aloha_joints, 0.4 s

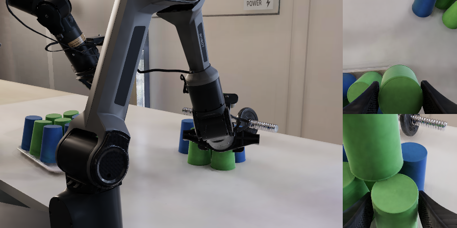R joints -2 116 -38 -40 -52 14, 429 -214 60, 78 45 -43, 50 -87 0, 49. L joints -55 91 -66 23 47 -56, 278 35 167, 48 -11 -87, -20 -98 2, 45. Camera -298 -728 321, 71 67 -21, 68 -73 0
[-0.957, 1.583, -1.151, 0.410, 0.820, -0.975, 0.45, -0.040, 2.032, -0.671, -0.698, -0.906, 0.253, 0.49]

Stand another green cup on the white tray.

[-0.964, 1.680, -0.982, 0.541, 0.584, -1.153, 0.41, -0.040, 2.032, -0.671, -0.698, -0.906, 0.253, 0.45]
